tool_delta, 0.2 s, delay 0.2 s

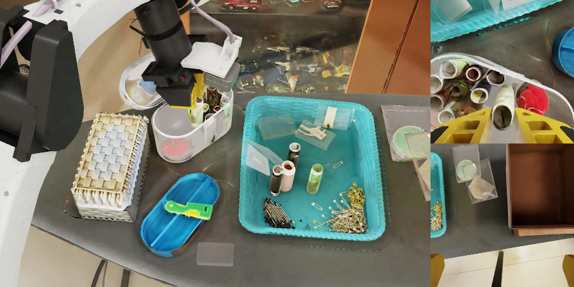R 418 405 327, 8 88 47, 98 1 -19, 94. L -37 611 564, 28 95 -15, -39 -2 -92, 15. Camera 709, 0 79 61, 100 0 0

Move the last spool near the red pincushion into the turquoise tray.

R500500500500500500501 L530498449507501500496
